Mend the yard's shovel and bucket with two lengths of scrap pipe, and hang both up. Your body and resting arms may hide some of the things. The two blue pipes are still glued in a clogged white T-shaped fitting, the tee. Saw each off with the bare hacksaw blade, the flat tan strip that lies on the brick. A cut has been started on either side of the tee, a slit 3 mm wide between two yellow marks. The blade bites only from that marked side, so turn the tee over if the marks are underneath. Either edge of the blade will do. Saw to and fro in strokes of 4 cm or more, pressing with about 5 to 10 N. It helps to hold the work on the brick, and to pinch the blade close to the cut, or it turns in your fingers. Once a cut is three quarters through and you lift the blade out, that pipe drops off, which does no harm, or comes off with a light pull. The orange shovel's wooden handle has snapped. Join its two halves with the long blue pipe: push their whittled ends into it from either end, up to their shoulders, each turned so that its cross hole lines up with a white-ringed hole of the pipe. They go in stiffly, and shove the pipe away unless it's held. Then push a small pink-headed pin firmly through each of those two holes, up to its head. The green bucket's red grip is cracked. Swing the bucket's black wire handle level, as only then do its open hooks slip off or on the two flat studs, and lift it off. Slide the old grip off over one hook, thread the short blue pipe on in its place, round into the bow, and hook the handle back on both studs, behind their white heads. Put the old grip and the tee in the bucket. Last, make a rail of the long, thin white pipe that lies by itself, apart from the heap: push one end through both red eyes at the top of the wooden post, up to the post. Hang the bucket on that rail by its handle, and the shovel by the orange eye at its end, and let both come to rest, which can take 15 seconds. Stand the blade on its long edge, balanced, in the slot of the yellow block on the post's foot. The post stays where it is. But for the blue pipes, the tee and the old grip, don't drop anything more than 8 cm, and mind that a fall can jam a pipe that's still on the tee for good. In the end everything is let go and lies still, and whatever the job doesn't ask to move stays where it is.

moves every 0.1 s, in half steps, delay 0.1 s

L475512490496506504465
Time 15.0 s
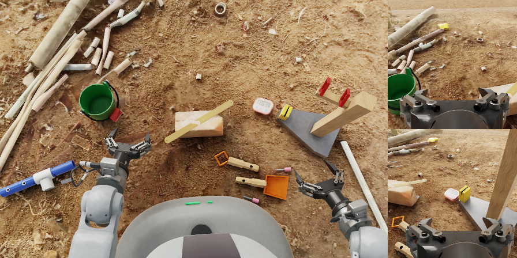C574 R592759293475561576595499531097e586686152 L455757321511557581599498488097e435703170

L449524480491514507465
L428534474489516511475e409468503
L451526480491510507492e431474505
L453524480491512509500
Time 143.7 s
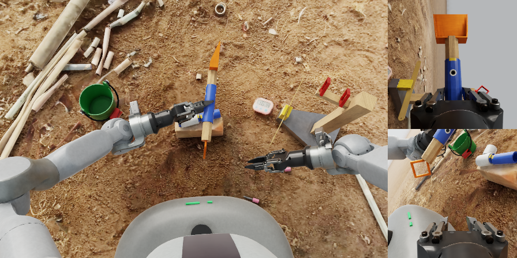C574 R546765291414551493537570561035e640652252 L517742336594500533500400501032e404679262

R545534491522480480500
R545534493522480480500
R547536494520480479500
R547538492520478479500
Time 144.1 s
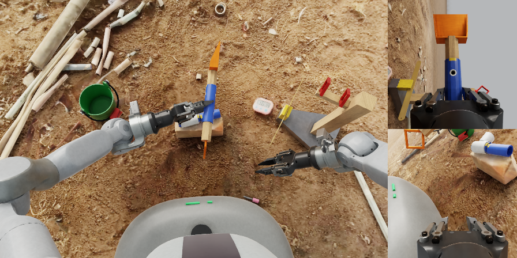C574 R556772290425565490536553576035e642650250 L517742336594500533500400501032e404679262

R547538494520478479500
R547538494520478479500
R548536496520478479500
R548536498518478479500
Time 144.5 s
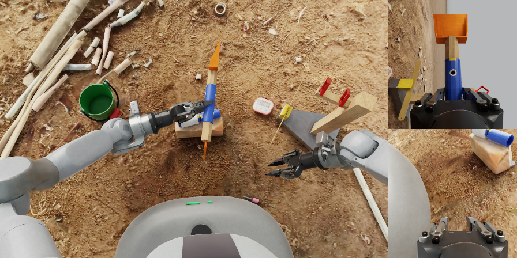C574 R566780290437577490529535589035e642648250 L517742336594500533500400501032e404679262

R550536500518476477500
R550534502518476477500e503504492
R548532504518476479500e503506492
R549532510517478481500
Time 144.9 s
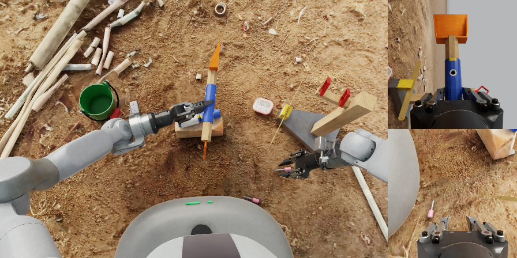C574 R577787291453588492517518597035e642648250 L517742336594500533500400501032e404679262

R547528512515478481500
R541524509511480483500
R532520506509484487500
R518514501505492492500
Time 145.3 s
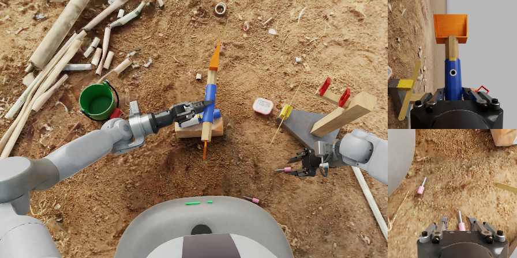C574 R586791294464593495505507600035e642648250 L517742336594500533500400501032e404679262

R516512501502494494500
R518512503505492492500
R518510505505492492500
R514508501502492494500
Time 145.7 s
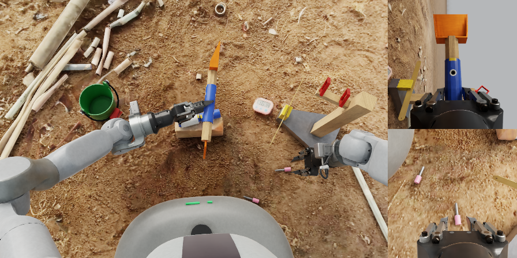C574 R589793295469595496500504600035e641648251 L517742336594500533500400501032e404679262

R512508501502492494500
R512510501504494494500
R512510501504494496500e500506494
R510508499502494496500
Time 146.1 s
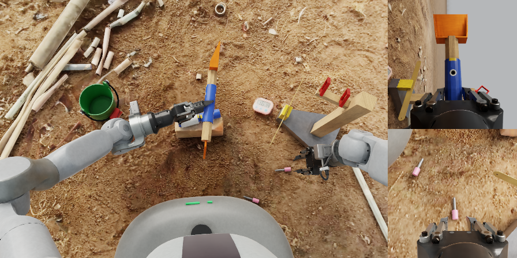C574 R591794296472596498495501600035e641648252 L517742336594500533500400501032e404679262

R508506499
R504502498
R502502496
R502502496
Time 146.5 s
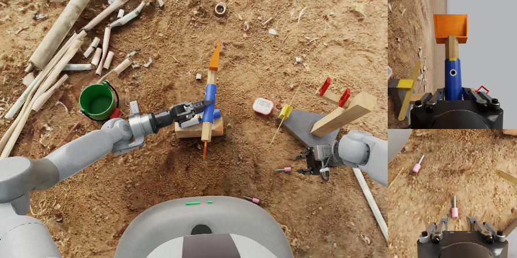C574 R592795296473596498494500600035e641649252 L517742336594500533500400501032e404679262

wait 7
R496524500
R492540499
R490542495
R492534499
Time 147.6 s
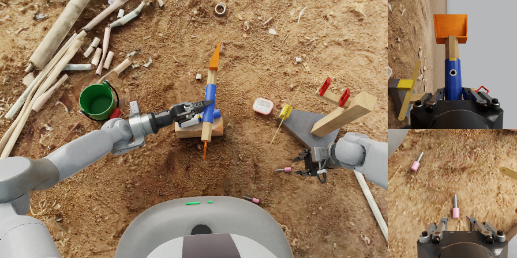C574 R591801296473596498494500600035e639652253 L517742336594500533500400501032e404679262

R494530498
R494524498
R496514498
R496512500
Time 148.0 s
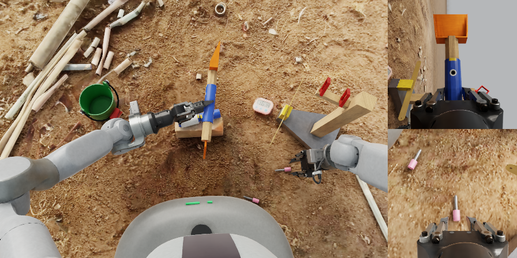C574 R590805296473596498494500600035e637655256 L517742336594500533500400501032e404679262

R496514500
R494516498
R496514498
R496514498
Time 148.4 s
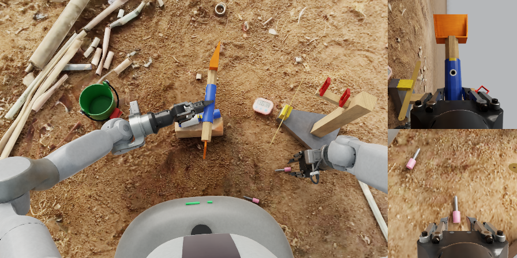C574 R589808295473596498494500600035e636657257 L517742336594500533500400501032e404679262

R496510500
R498506500498498500465
R500502500500498500465
R500500500500500500476e502506494
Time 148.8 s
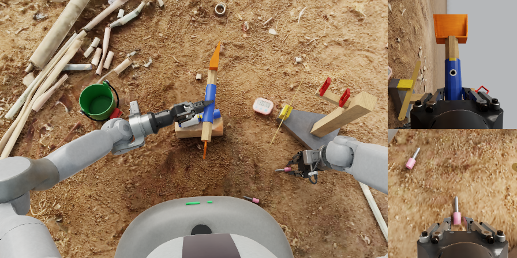C574 R589809296473596498494501600013e636658257 L517742336594500533500400501032e404679262

R500500498500500500487
R500500500500500500487
R500500500500500500487
hold
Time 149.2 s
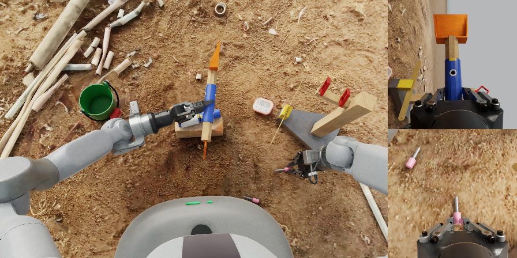C574 R589809295473596498493500600013e637656255 L517742336594500533500400501032e404679262

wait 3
R498456502
R496412502
R477392516506504502490
R460398519508506503490
R442406526508506503490
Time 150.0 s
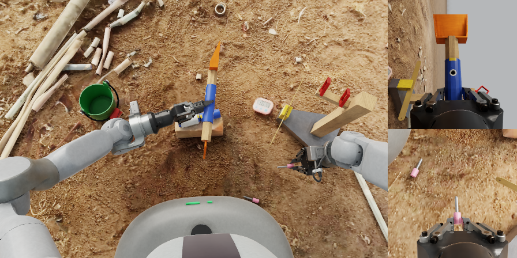C574 R586791297474596500496499600013e641649251 L517742336594500533500400501032e404679262

R433412535508506503490e512486477
R427418542506504504490e505496490
R426420550506504504490
R427424559506504504490
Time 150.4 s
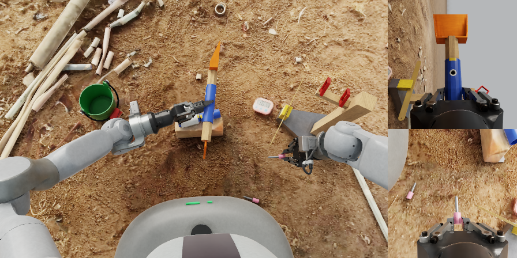C574 R573775305473596505501495600013e643646249 L517742336594500533500400501032e404679262

R423426558504502504490
R427430561504502504490
R427430567504502506490
R433432569500502506490
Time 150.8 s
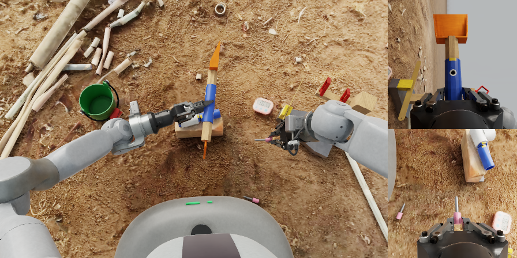C574 R559761316470595507504494600013e640645255 L517742336594500533500400501032e404679262

R438434575500504506490
R439438584500504506490
R441442584497504508490
R444452574495504508490
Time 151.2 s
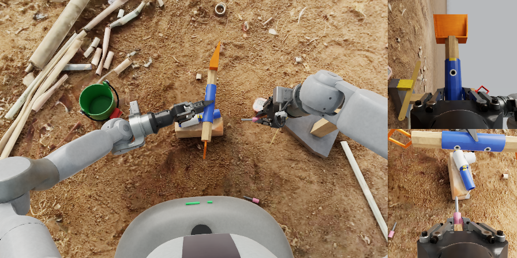C574 R547749330466594505507497600013e634645265 L517742336594500533500400501032e404679262

R453466559498504506490
R460476545498502506490
R469480534
R482486525
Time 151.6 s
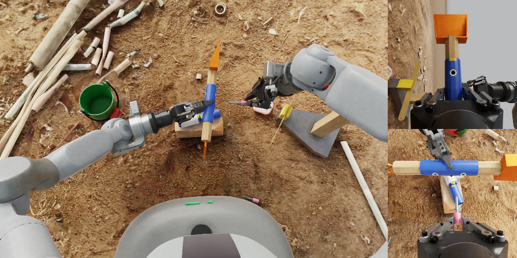C574 R540744339462593504509500600013e628645273 L517742336594500533500400501032e404679262

R481492513500500502490
R477496510
R475496508e482488521
R479496506498500500490e485484519
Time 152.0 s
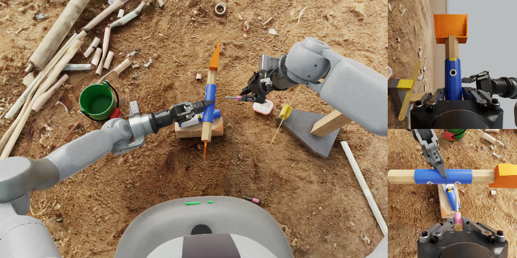C574 R535743341461592504510500600013e625645276 L517742336594500533500400501032e404679262

R487498507
R488500505
R486498505500500502490
R485498507
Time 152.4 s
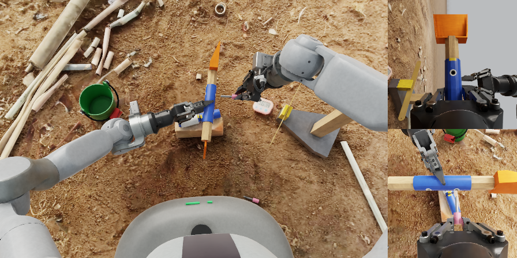C574 R533742341461592503509501600013e623643278 L517742336594500533500400501032e404679262

R490498505e491478513
R494500502e493478512
R504502502
hold
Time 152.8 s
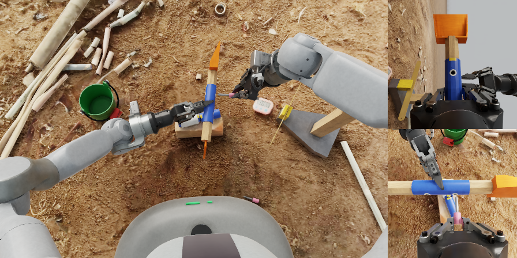C574 R532742342461592503510501600013e622642279 L517742336594500533500400501032e404679262

hold
hold
R496504500500502502490
R494506498502504506490
R490506497
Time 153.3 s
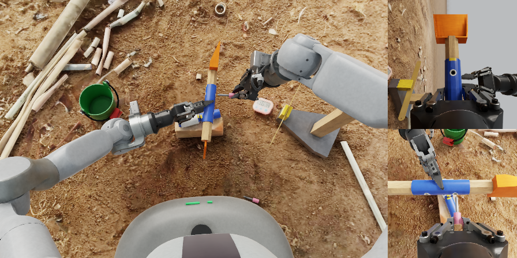C574 R531743342459591504511501599013e622641280 L517742336594500533500400501032e404679262

R490502497e493488508
R484498503e487482515
R484500501
R480502500
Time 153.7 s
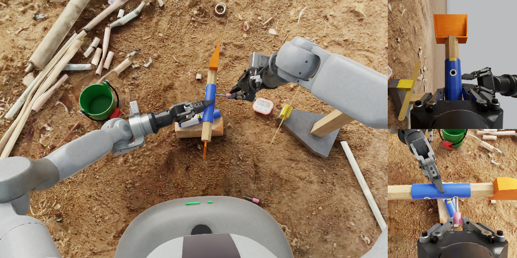C574 R528743342458591504511501599013e621641280 L517742336594500533500400501032e404679262

R478500502
R478500504
R478500502e483484517
R484498503e483478517
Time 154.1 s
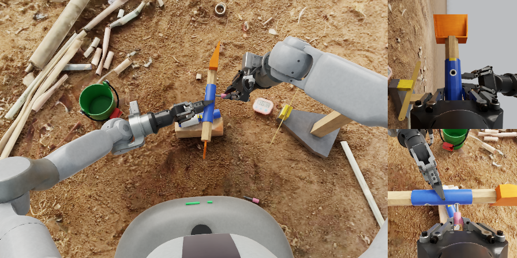C574 R524743342458591504512501599013e619640283 L517742336594500533500400500032e404679262

R490500503
R488500503
R486500503
R486500503e485482513
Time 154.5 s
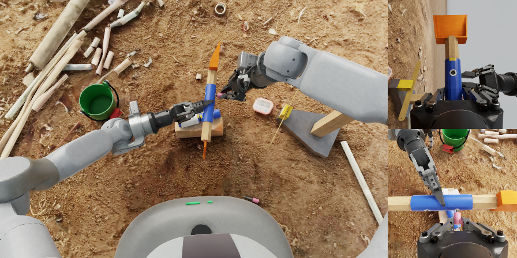C574 R522743343459591504511501599013e616638285 L517742336594500533500400501032e404679262

R488500503e483478515
R496500502
R496500502
R496498502
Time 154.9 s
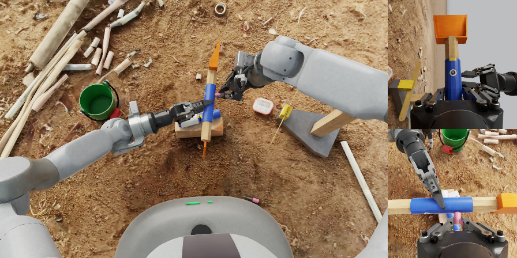C574 R521744343459591504512501599013e615635286 L517742336594500533500400501032e404679262

R496498502
R496498502
R496498502
R496498502
R496498502
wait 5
R498498500500498500517
R498498500500498500517
R498498500500500500514
R500500498500500500505 L494504504
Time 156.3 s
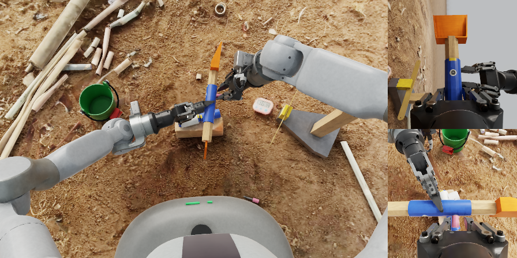C574 R520743343459591504511500599028e615635286 L518741336594500533500400501032e404679262

L494504504
L494504504
L494504504
R527490490498500500496 L494504504
R555482486 L496504502
R575478490 L496504502
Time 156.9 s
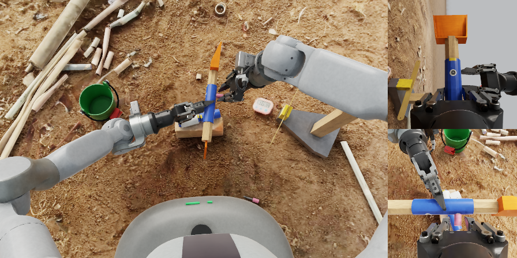C574 R526740341458591503510501599026e619634283 L517741336594500533500400500032e404679262

R568498471496504500500 L496502502
R560518456494506500500 L496502502
R554528448494506498500e535490467 L496502502
R544536443494504498500e526492472 L496502502
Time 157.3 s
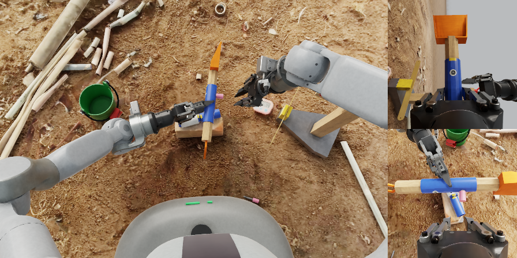C574 R535742335458591502513503599026e625632277 L517741336594500533500400500032e404679262

R537540441494504498500 L498502502
R533544438492504497500
R531546438492504497500
R529548440494506496500
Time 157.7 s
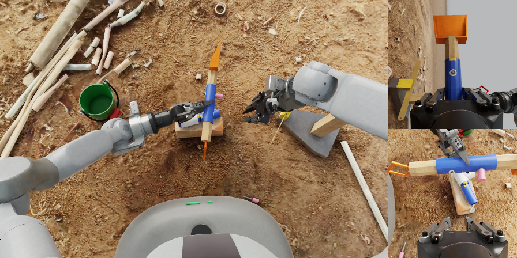C574 R541750324460591500515507599026e630633272 L517741336594500533500400500032e404679262

R527548440494506498500
R525548438492504497500
R527550440492504497500e509506489
R527550442492504497500e507506490
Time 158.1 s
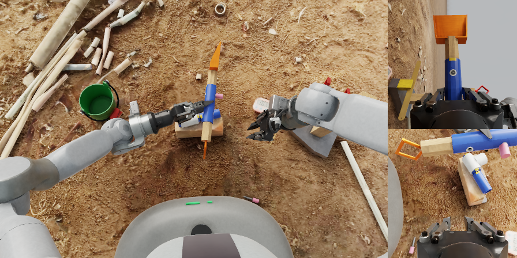C574 R546760312461592498519510598026e633636268 L517742336594500533500400501032e404679262

R529552440490504495500
R529552442492504495500
R527552442492504497500
R529552442490506497500
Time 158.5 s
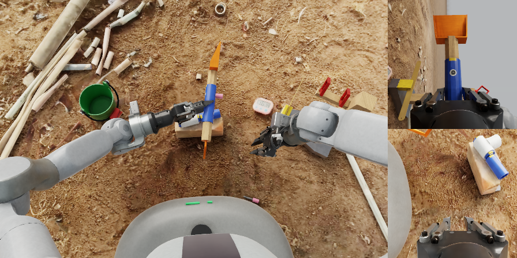C574 R550769302462592495521514597026e634638267 L517742336594500533500400501032e404679262

R528552444490506497500
R528552446492504497500
R530554446492504497500
R530554446492504495500
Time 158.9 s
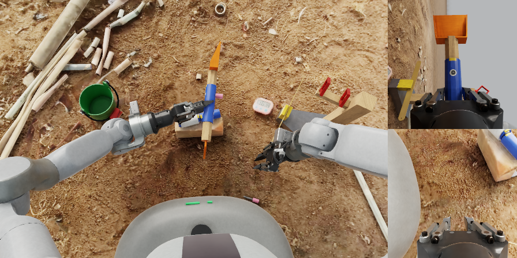C574 R554779292463592491524519595026e635642265 L517742336594500533500400501032e404679262

R532552448492506495500
R528552446492506497500
R530554446490504497500
R530550450492504495500
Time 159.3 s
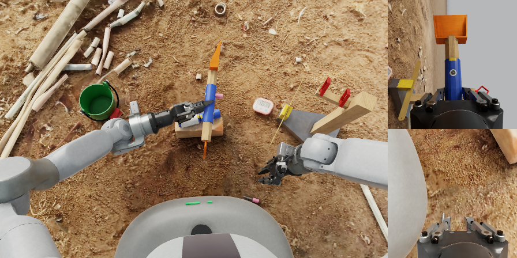C574 R558789282464592487527524593026e635646264 L517742336594500533500400501032e404679262

R521532467494502496500
R514526471494502498500
R514526475
R516526471496502498500
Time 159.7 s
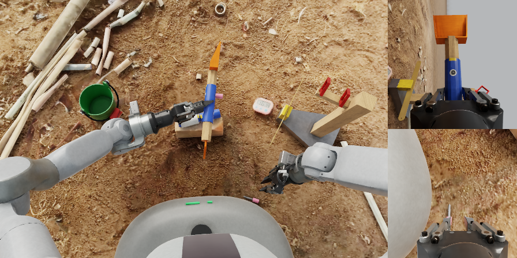C574 R561795275465592485529526592026e634650263 L517742336594500533500400501032e404679262

R516522477
R513518483
R511514485496502498500
R511512485
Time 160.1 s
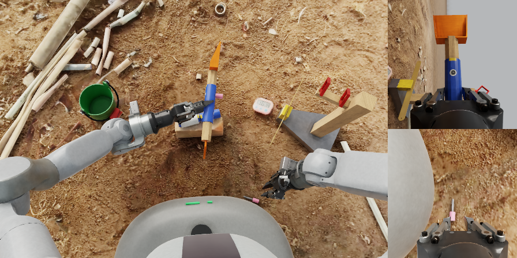C574 R563798273465592484530527592026e634651263 L517742336594500533500400501032e404679262

R509512487
R509514485
R511514487
R509510491
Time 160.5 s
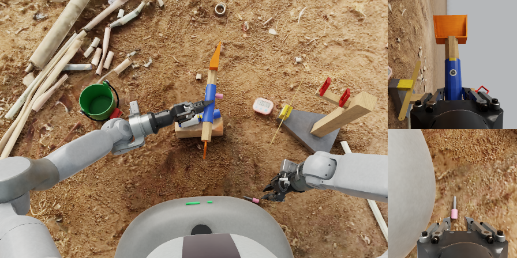C574 R563799271465592483530528591026e634652263 L517742336594500533500400501032e404679262

R506506494
R504504496
R506502496
R506502496
R504502496
R504502496
R504502496
R504502496
R504502496
R504502498
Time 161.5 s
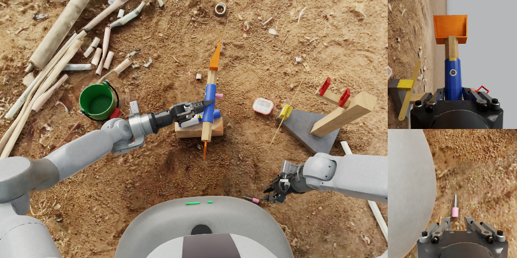C574 R564800270465592483530528591026e634653263 L517742336594500533500400501032e404679262

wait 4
R494518496
R489536491
R487528493
R486522501
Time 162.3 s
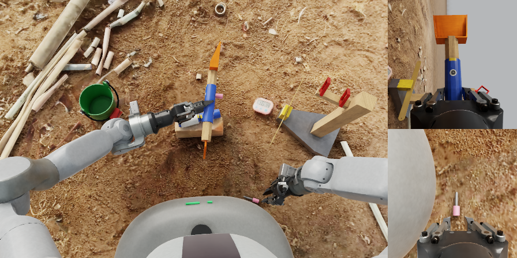C574 R563805268466592483530528591026e632656264 L517742336594500533500400501032e404679262

R486522503
R488516499
R488514501
R488516503
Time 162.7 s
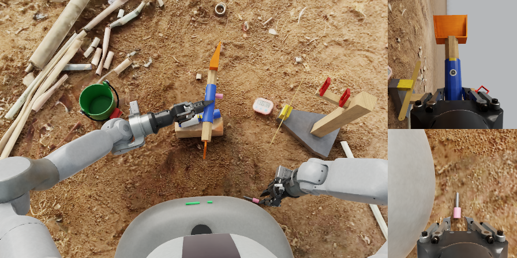C574 R562809268466593483530528591026e630659265 L517742336594500533500400501032e404679262

R488514501
R492508503
R492508503
R490510503
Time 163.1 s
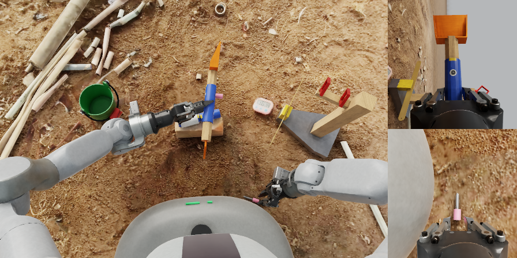C574 R561811267466593483530528591026e628661266 L517742336594500533500400501032e404679262

R490510501
R490510503
R492506503500500500474
R494502504500500500474
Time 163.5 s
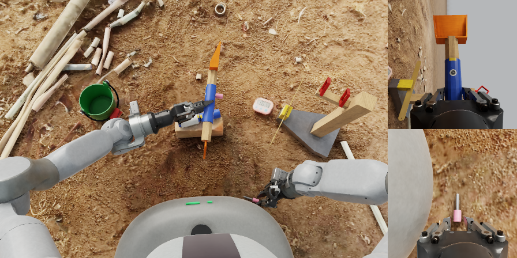C574 R560813267466593483530528591016e627663266 L517742336594500533500400501032e404679262

R496500504500500502484e502506494
R496500504500500502486
R498500504500500500486
R498498506500500500486
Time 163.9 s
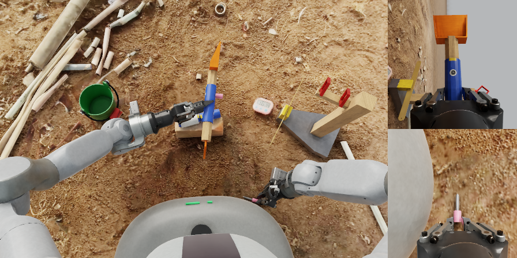C574 R560813267466592482530529591014e628663266 L517742336594500533500400501032e404679262

R498498506
R498500504
R498500504
R498498506
R498498506
R498500506
R498500504
R498498506
R498498506
R498500506
R498500504
R498498506
R498498506
R513454515
R528410526
R522390548508498503490
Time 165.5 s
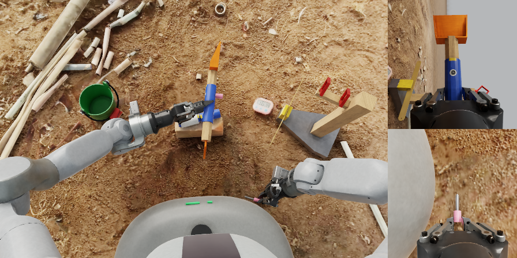C574 R563803271466593483529528592014e632656263 L517742336594500533500400501032e404679262

R508392553510494503490e547434460
R489398563510494503490e533448468
R476402580512496505490
R469408588514494505490
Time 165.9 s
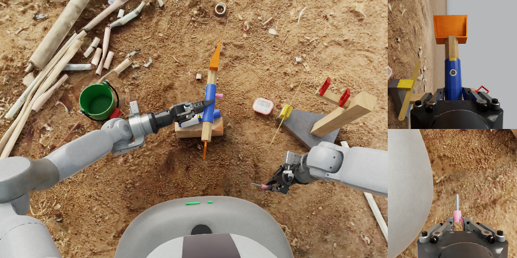C574 R562783283466593487525522594014e638645259 L517742336594500533500400501032e404679262

R469412586514492503490
R463414587512492503490
R461416589512492505490
R457416591514492505490
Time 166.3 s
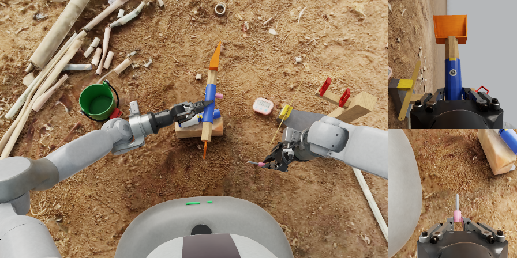C574 R557769298464593492520516597014e638639261 L517742336594500533500400501032e404679262

R457418591514492503490
R449418588514492503490
R447422588514492503490
R433428583514492503490
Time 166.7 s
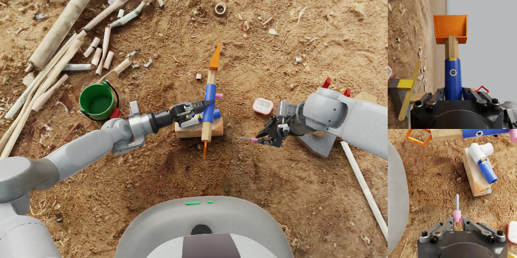C574 R547752317463593499514507599014e634634267 L517742336594500533500400501032e404679262

R424432578514492503490
R434456549510492503490
R456478525504496500490
R471492510
